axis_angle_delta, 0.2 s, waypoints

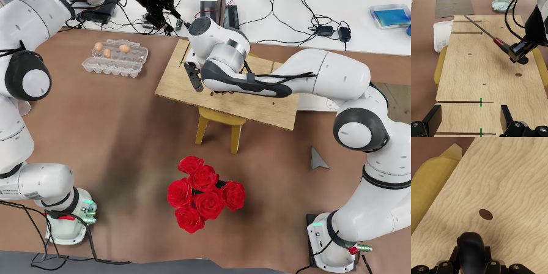R 456 -37 296, 12 -23 -96, 89 45 1, 31. L 623 160 447, -15 -72 -68, -98 19 1, 71. Camera -206 -18 1196, 44 3 -90, 9 -100 2

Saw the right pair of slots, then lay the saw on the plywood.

right position: -0.9 1.0 -1.7; rotation: -0.98 0.14 0.12 1.0; gripper: 0.0
left position: 0.2 0.0 0.0; rotation: -0.48 -0.61 0.63 0.3; gripper: 7.0
